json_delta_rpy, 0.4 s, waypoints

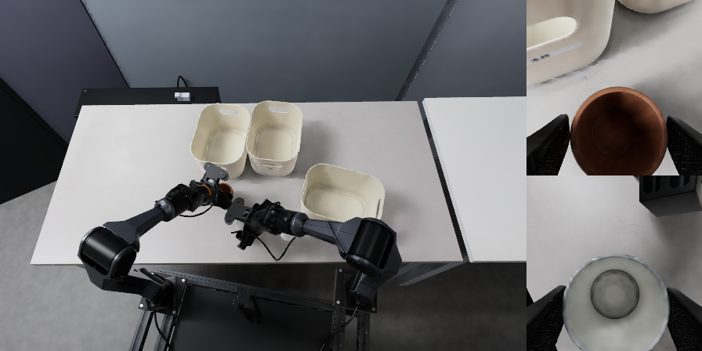R 182 32 90, 21 38 -90, 87 -49 0, 73. L 300 116 85, 47 -29 -84, -52 -85 0, 71. Camera -139 -33 1045, 46 1 -89, -1 -100 -2

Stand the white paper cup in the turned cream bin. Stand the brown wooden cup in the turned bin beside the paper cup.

{"right": {"position": {"x": -0.2, "y": 1.2, "z": 22.8}, "rotation": {"roll": 0.6, "pitch": -0.4, "yaw": 0.0}, "grip": 0.33}, "left": {"position": {"x": 2.1, "y": -0.9, "z": 21.8}, "rotation": {"roll": -0.6, "pitch": -0.7, "yaw": 0.3}, "grip": 0.30}}
